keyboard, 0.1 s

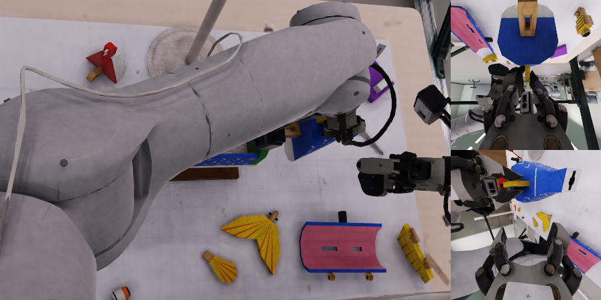R 398 682 191, -86 49 13, 50 86 7, 89. L 370 674 268, 51 86 7, -11 -1 99, 7. Camera 852, 26 92 28, 96 -27 0

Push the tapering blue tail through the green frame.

L> a1 f4 x7
